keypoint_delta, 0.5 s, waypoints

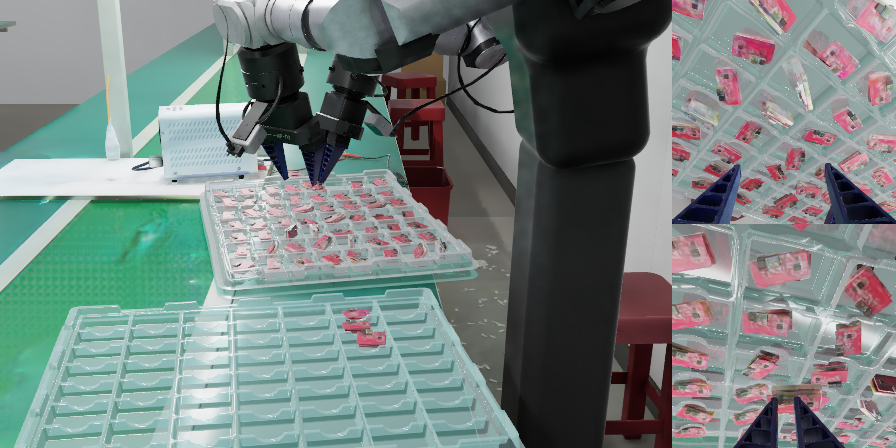R -26 393 1441, -25 96 -15, 45 -2 -89, 13. L -61 354 1294, 15 97 20, -79 0 61, 57. Camera 464, 0 32 95, 100 0 0

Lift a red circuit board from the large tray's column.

R482473401518500468520502501 L500500500497500503504500497
